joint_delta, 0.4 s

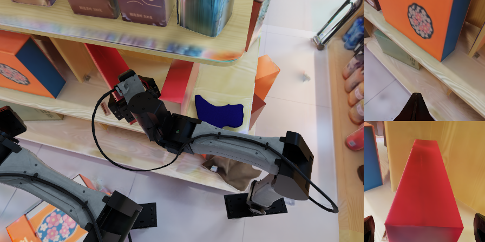R joints 62 90 76 3 34 1, 309 155 588, 87 46 -16, 48 -87 9, 91. L joints 58 67 83 -49 26 17, 235 467 614, 77 40 -50, 46 -89 -2, 0. Camera -89 25 1103, 47 -3 -88, -10 -100 -2

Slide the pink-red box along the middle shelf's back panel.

R559389511368540554501 L472488431514581560500
